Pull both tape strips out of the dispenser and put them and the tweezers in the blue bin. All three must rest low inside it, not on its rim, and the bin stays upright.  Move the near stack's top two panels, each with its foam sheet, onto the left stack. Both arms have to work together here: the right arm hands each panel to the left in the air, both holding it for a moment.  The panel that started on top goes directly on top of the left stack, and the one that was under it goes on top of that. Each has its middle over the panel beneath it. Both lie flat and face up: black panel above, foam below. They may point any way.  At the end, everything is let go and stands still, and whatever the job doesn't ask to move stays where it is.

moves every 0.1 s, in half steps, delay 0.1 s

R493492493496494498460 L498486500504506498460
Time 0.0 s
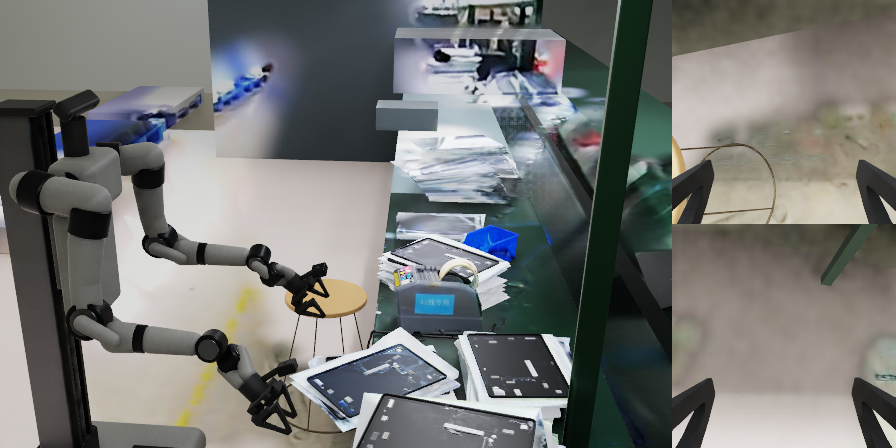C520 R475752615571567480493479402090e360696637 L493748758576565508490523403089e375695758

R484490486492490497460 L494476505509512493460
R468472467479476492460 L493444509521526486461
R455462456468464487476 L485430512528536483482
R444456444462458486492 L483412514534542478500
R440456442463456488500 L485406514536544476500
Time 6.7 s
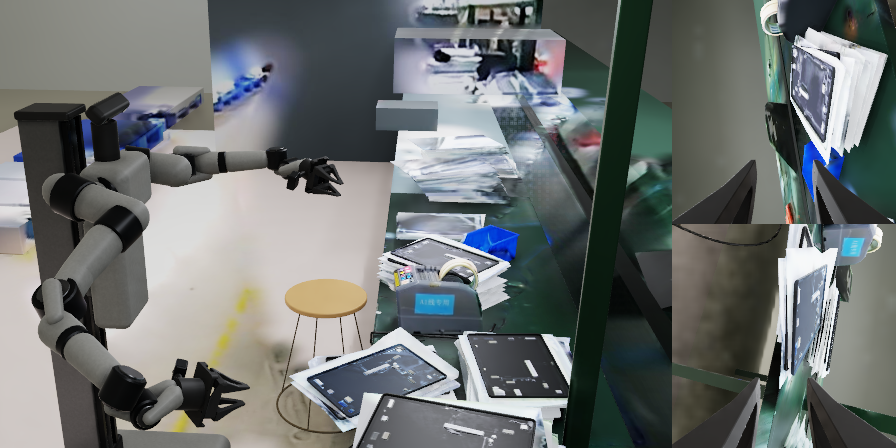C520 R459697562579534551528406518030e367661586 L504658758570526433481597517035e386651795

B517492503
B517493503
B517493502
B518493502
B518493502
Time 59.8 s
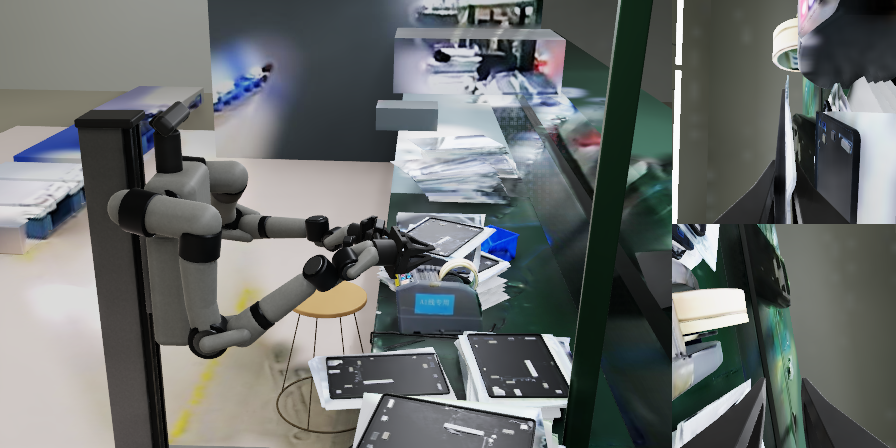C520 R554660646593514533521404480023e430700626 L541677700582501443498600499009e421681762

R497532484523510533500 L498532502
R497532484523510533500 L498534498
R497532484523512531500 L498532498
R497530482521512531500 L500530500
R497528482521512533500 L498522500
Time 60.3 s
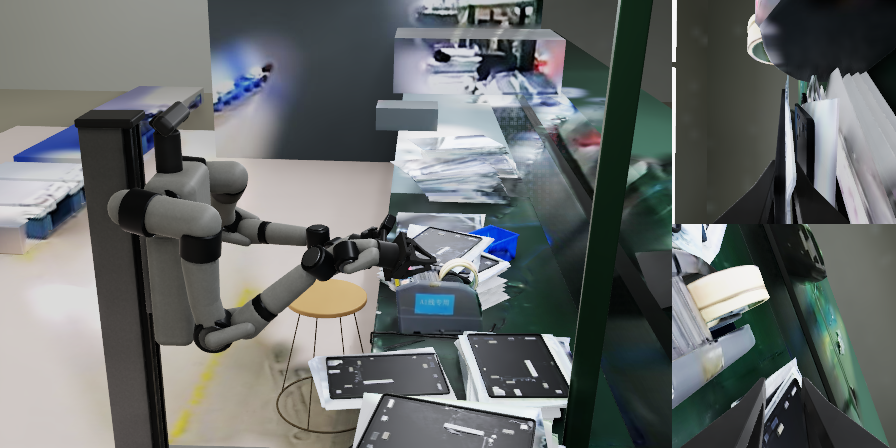C520 R554667642590534528543421456023e433699632 L541685701583501444498600500009e421683761

R499528480521512533500 L498516500
R499524482521510531500 L498508498
R499526482521510531500 L498506498
R499530480521512531500 L498506498
R499534474521514533500 L498506498
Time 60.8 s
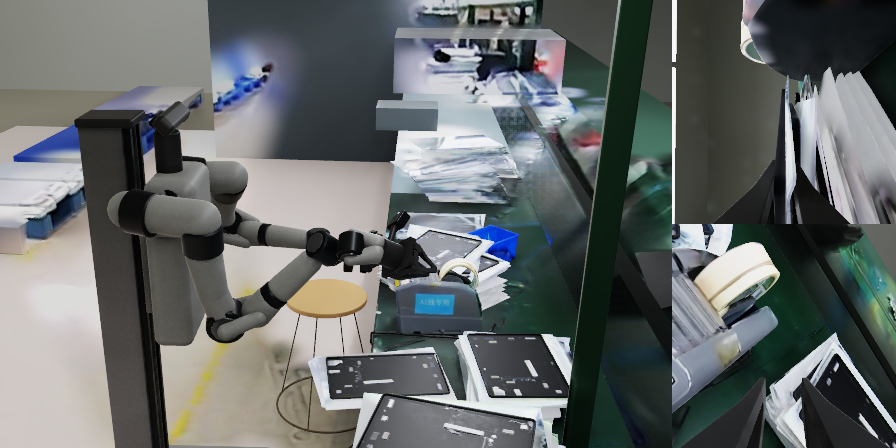C520 R554669639583548529555442439023e438696636 L541687701583501444499600499009e421683760

R491538476521514533500 L498506498
R483540479521512531500e516494487 L498506498
R469554481521512529500e497504478 L498506498
R459566480517512529500 L498504498
R449574486515508527500 L498504500
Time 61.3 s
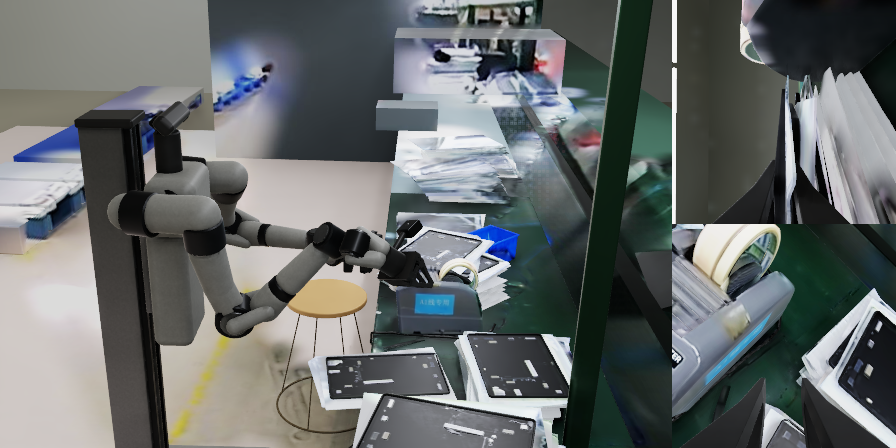C520 R550677634572562532558470425023e442694636 L541687701583500444499600500009e421683760

R445572488513508524500
R448568490511508520500e461524472
R448566494511506518500e460524462
R452558498509502516500 Le496510492
R460552500509502516500 Le496512492
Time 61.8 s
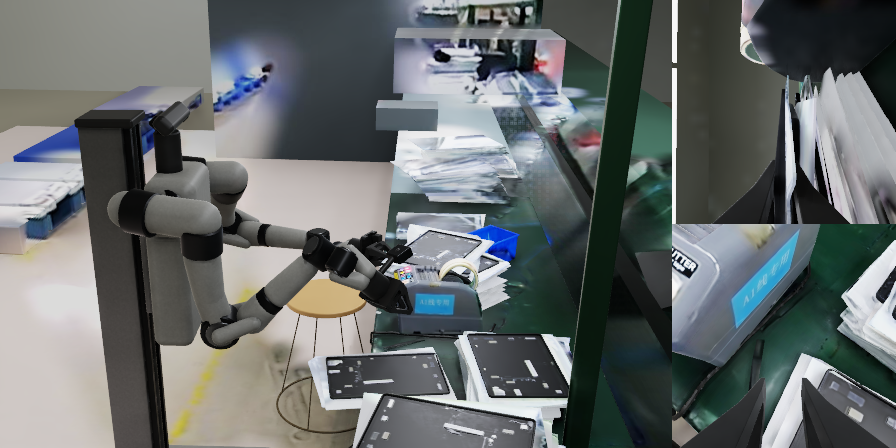C520 R538690631565569534556488418023e435698631 L541687701582500443499600499009e421684760

R466546501506500512500
R472538499504502510500e476510461
R478530499502502508500e482506449
R482526497500500506500
R486518499502500504500
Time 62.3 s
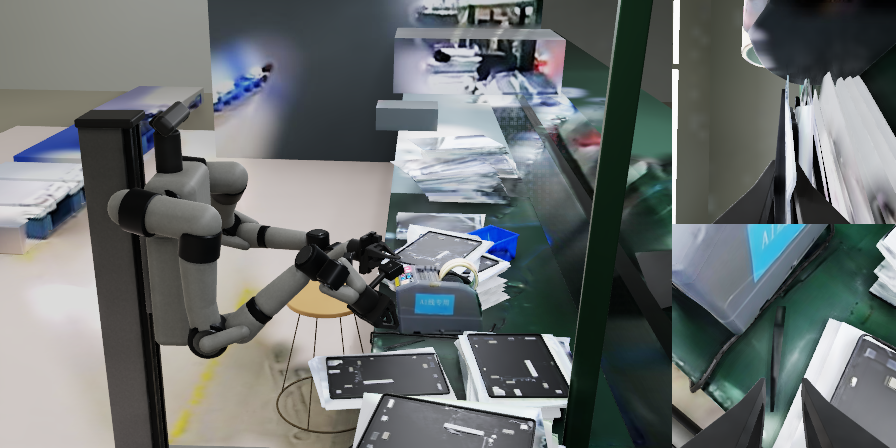C520 R532698632560572536555496417023e430700625 L541687700582500443500600499009e420685759

R484522501502500506500e489502470
R484526499504502508500e489502464
R484524497500500506500
R486518499500500504500
R488516498
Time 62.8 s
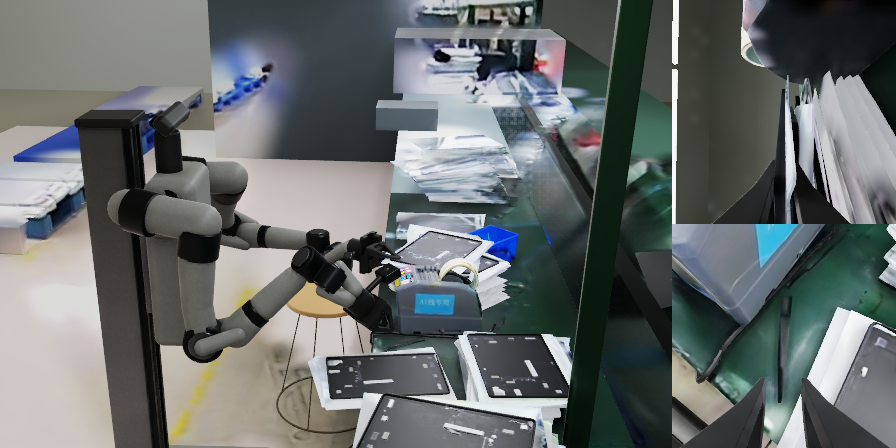C520 R529700632558572538555499416023e428700621 L541687701582500443499600499009e420685759

R492518498e493500480
R494514500e497500480
R494512498
R496508500
R496510500
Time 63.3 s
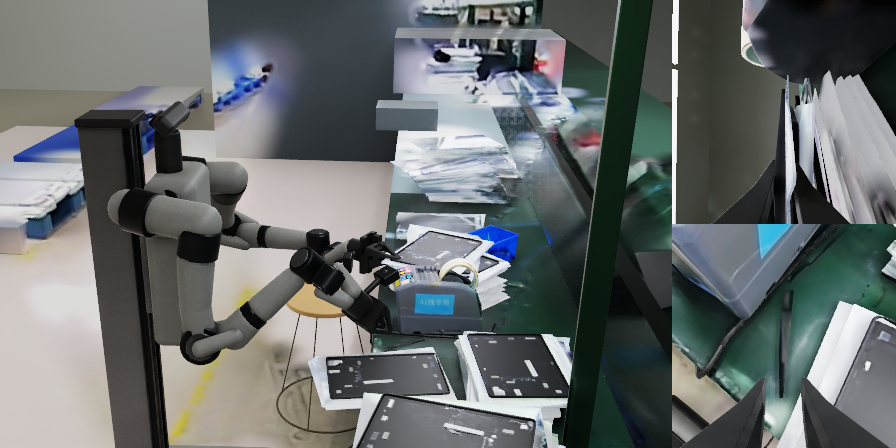C520 R529701631558572537555500416023e427700619 L541687701582500443499600499009e420685759

R496510500
R496510500
R496510500
R496510500
R496510500
R496510502
R498508502
R498506500
R498506500
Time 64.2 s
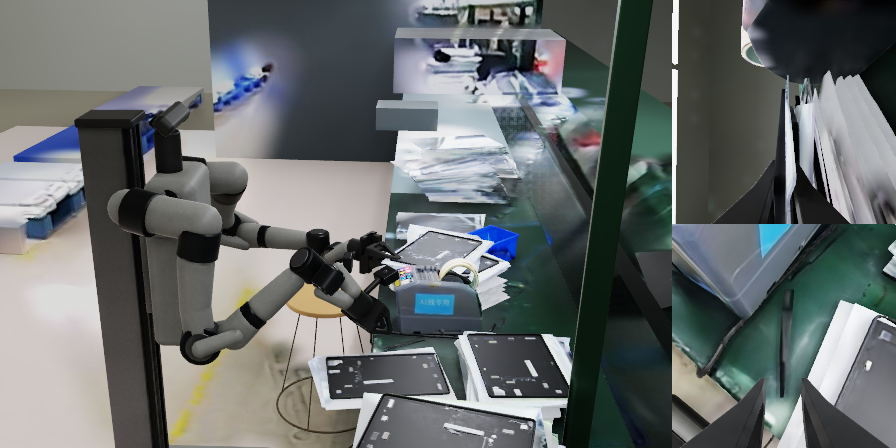C520 R528701631558573537555500416023e427700619 L541687701582500443499600499009e420685759

R498506500
R498506500
R498506500
R498506500
R498504500
R498504500
R498506500
R498506500
R498506500
R500506500
R500506500
R504514504 L500504498500498500532
R510522508502502500500 L500504498500498500532
R521538513 L500506498498500500524
R525550517e499508530 L500516502500500502505
R516544511e497506518 L494514506
R508534504 L488512510
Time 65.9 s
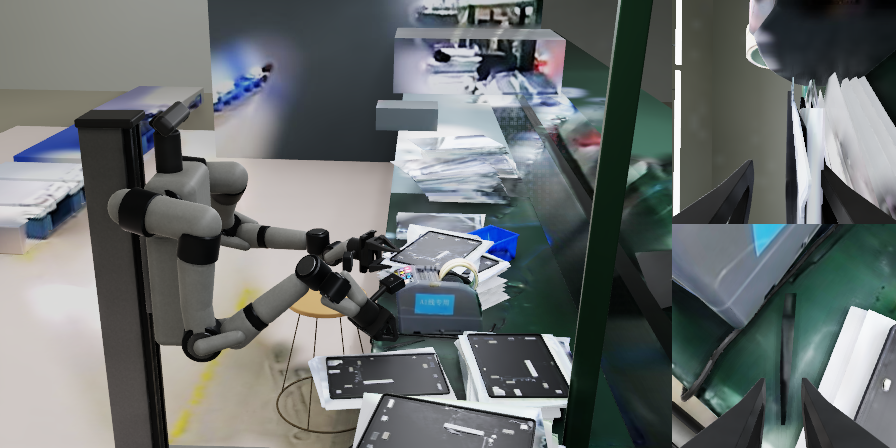C520 R532708634558572538554500416023e427701624 L541686700582499443501600499038e420685759

R504526500 L471514521
R502526496 L457518528
R500522494 L447520530
R500516494 L441514524498500506500
R502510494 L446484510498502508474
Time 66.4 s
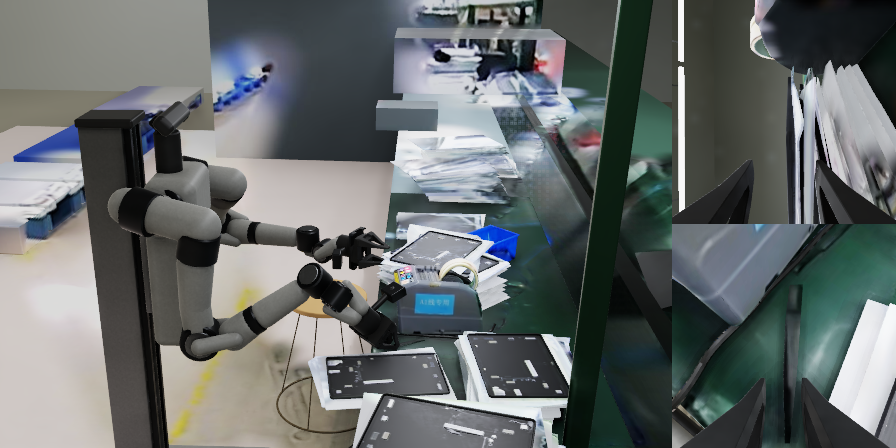C520 R533712635558572538555500416023e425702626 L533685706583499444502600500038e412683762

R502508494 L456466500500502510474
R500508494 L472472497502502508486e470498505
R500508494 L502472500502502510500e502500502
R500508494 L528470507501502514500
R500508494 L540446508500502508500
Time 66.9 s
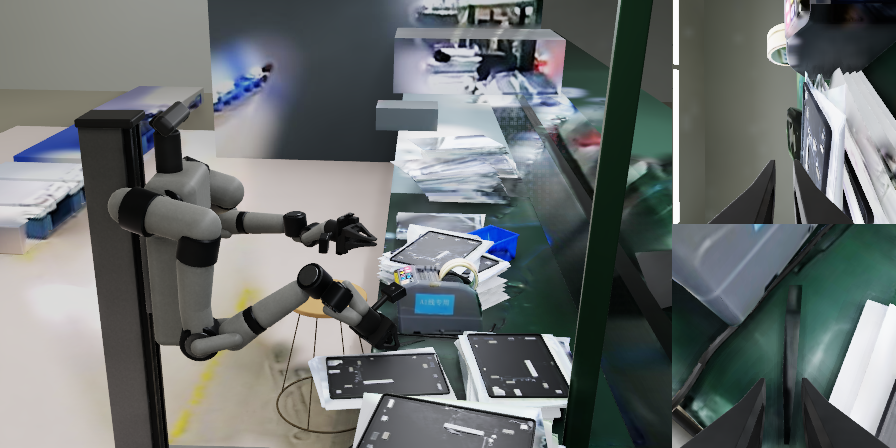C520 R533713635558572538555500416023e425702626 L527676707582504443495600501011e406680766

R500508494 L546438504502502508500
R500508494 L546448500504502512500
R500508496 L536464499502502510500
R500508496 L521482477503502514500
R500508496 L514500461505502522500
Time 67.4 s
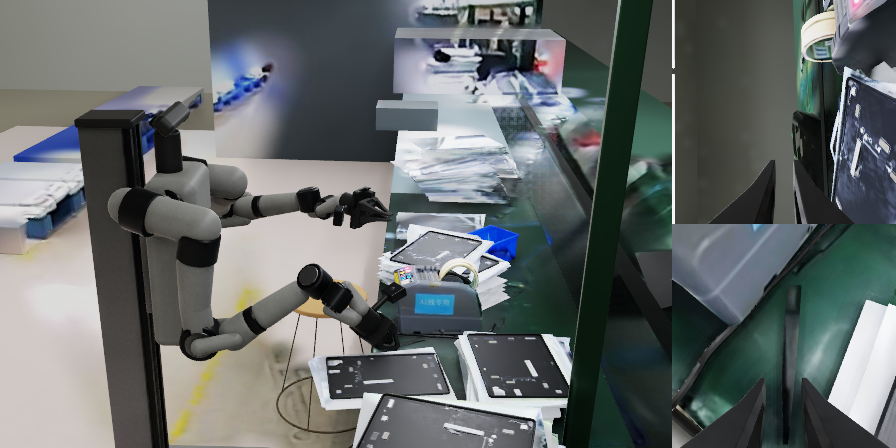C520 R533713635558572538555500416023e425702626 L536661706580510442490599504011e417675769

R500508496 L498510440507506522500
R500508496 L487514432507506520500
R500508496 L484528443507506518500
R500508496 L484530449507504518500
R500508496 L482532445507504518500e522500491
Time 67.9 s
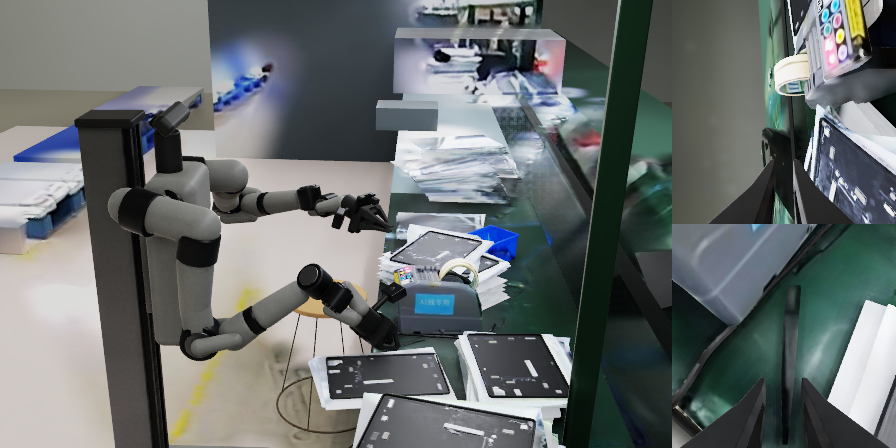C520 R533713635558572538555500416023e425702627 L534664693575527440474596510011e424671769

R498508496 L475534433507506518500
R498508496 L488520462502502512500
R498508496 L491514470508502510500e533446513
R500506498 L488522454507502514500e532488489
R498508498 L475538437507504518500
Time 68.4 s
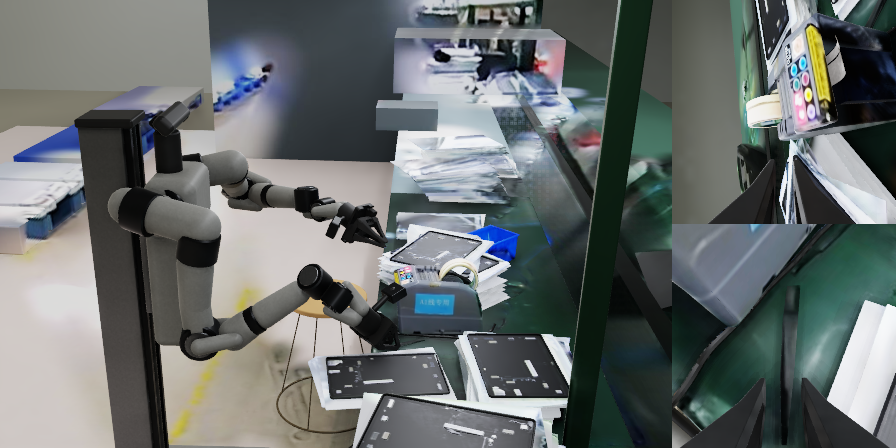C520 R533713635558572538555500416023e425702627 L529670679568539438462591515011e432662771

R498508498 L493520466504500510500
R498506498 L491518464502502510500
R498506498 L491526464504502512500e527494485
R498508498 L484530457503504516500e529490485
R498506498 L493520472504500510500
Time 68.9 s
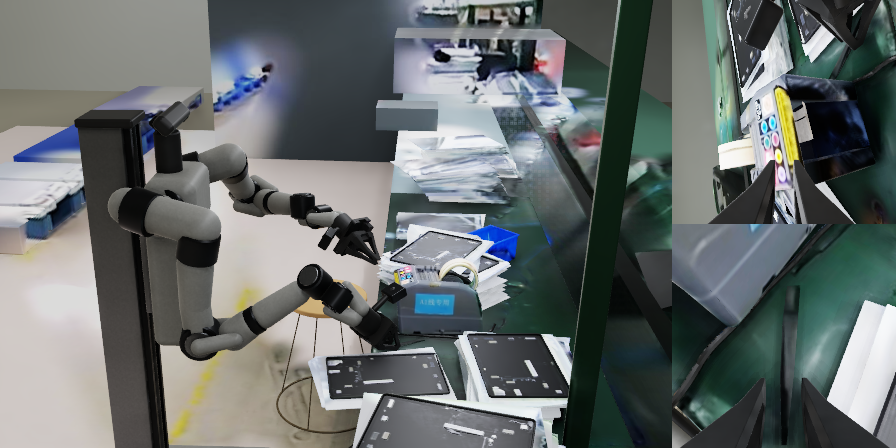C520 R533713635558572538555500416023e425702627 L524675667562548438453586520011e437663766

R498506498 L495516476504500508500
R498506498 L491522480504502508500
R498506498 L498522488502500508500e516484495
R498506498 L498520490502500506500e518478499
R498506498 L498518490502500506500
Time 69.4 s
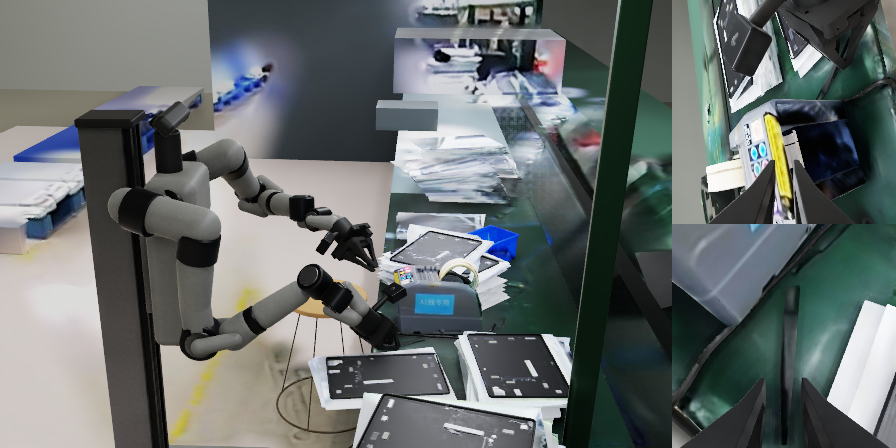C520 R533713635558572538555500416023e425702627 L523677662559552438450584522011e442662764

R498506498 L498516492502498506500
R498506498 L494522488502500508500
R498506498 L494520488504502508500e514484495
R498506498 L498518496e512480500
R498506498 L502512502
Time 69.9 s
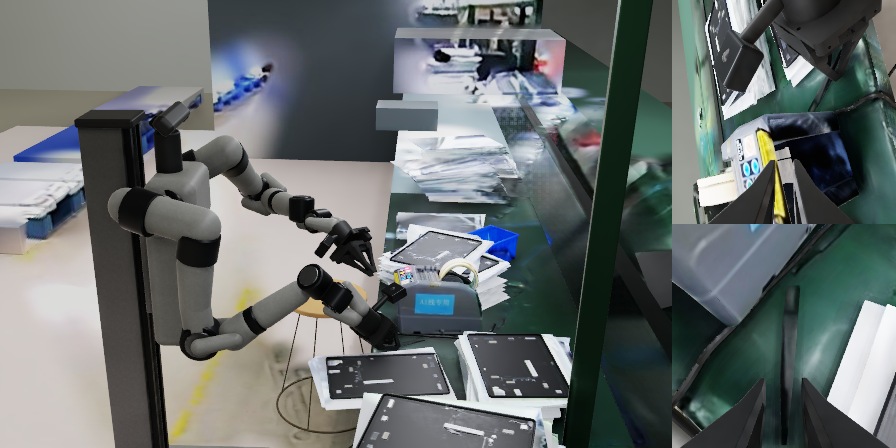C520 R533713635558572538555500416023e425702627 L522678659557555439447582524011e444660762

R498508498 L500514504
R498506498 L498518504
R498506498 L498518504
R498506498 L498518502
R498506498 L498518502
R498506498 L498518504
R498506498 L498518504
R498506498 L498518502
R498508498 L498518502
R498506498 L498518504
R498506498 L498518504
R498506498 L498518504
R498506498 L498516502
R498508498 L498516502
R498506498 L498518502
R498506498 L498518504
R498506498 L498518504
R498506498 L498518504
R498506498 L498518504
R498506498 L498516502
R498506498 L498512502
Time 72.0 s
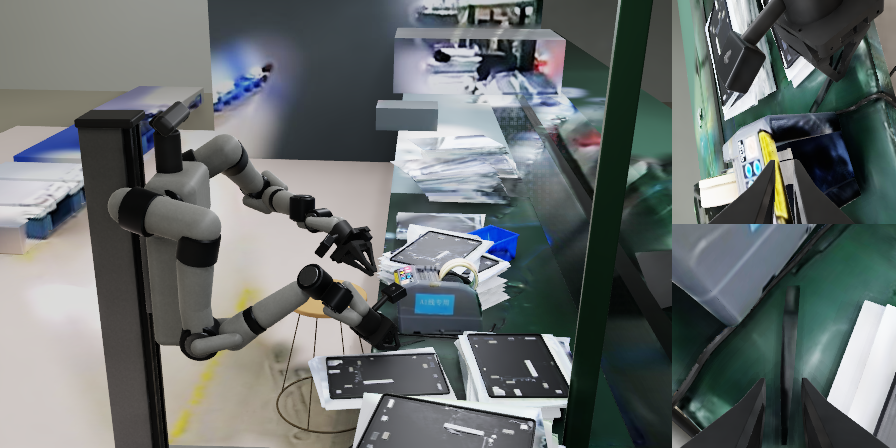C520 R533713635558572538555500416023e425702627 L522678659557555439447581524011e445658762

R498506498 L500508502
R498506498 L500506502
R498506498500502502477 L500506500
R498506498500502502477 L500506500
R498508498500502502491 L500506502
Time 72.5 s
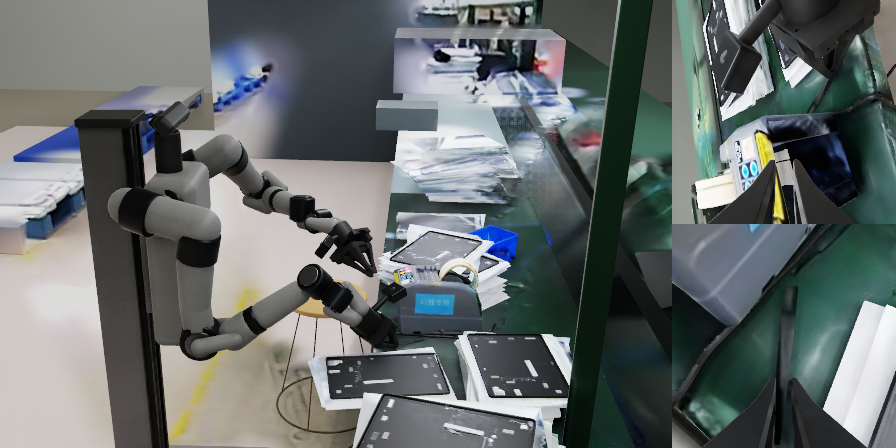C520 R533712635558572538555500416009e425702627 L522679659557555439447581524011e445658762

R498506498500502500494 L500508502
R498506498500502500494 L500506502
R498508498500500502494 L500506502
R498508498 L500506502
R498508498 L500506500
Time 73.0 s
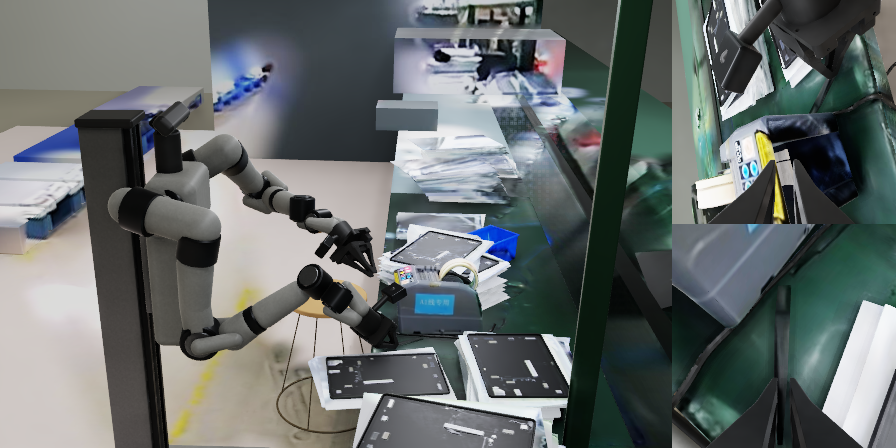C520 R533712635559572538554500416008e425702627 L522679659557555439447581524011e445658762

R498508498 L500506500
R498508498 L500506500
R498506498 L500506502
R498506498 L500506502
R498506498 L500504500
R498506498 L500504500
R498506498 L500506500
R498506498 L500506502
R498506498 L500506502
R498506498 L500504500
R498506498
R498506498 L500504500
R498506498 L500504500
R498506500 L500504500
R498506500 L500504500
R498506500 L500504500
R498506500 L498504500
R498506500 L500504502
R498506500 L500502500
R498500500
R498496500
R498484500
R500472500 Le506480504
R508452490496500494494 Le506476504
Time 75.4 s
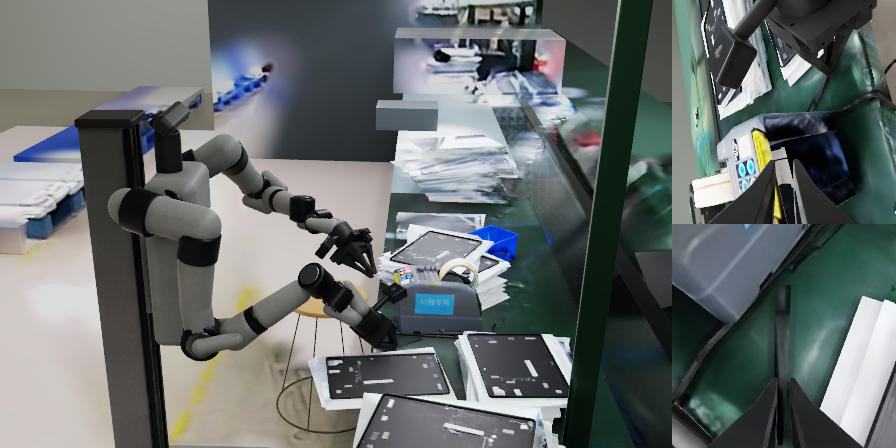C520 R533712634557573538553502416008e426701625 L522679659556556439446581524011e445658762

R515438485494500490494
R525426475489500486494 L504502506
R529424465487500484494 L500506504
R525434467489500484494 L500504502e504478504
R525436463489500484494e521484465 L500506502500494500500e508476502
